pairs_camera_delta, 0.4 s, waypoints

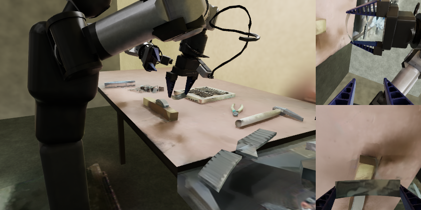R 79 -40 854, -17 93 33, -74 10 -66, 86. L -2 -169 945, 36 53 -77, 32 -85 -43, 41. Camera 328, 0 -95 -30

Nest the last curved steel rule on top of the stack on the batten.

R: position x=-23 y=-52 z=+19 rotation rx=+13.5 ry=-3.8 rz=+16.0 grip=-41 | L: position x=+1 y=-6 z=-5 rotation rx=-3.8 ry=-4.4 rz=+1.7 grip=+1
